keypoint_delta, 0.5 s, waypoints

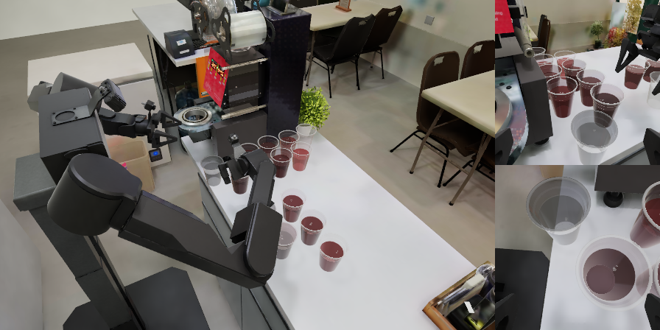R -42 726 802, -36 72 59, 85 -1 53, 99. L -255 655 928, 99 15 1, 1 -2 -100, 98. Camera 882, 0 66 75, 100 0 0

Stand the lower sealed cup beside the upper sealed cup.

R449498575487504459469506499 L445513557512481522487477530
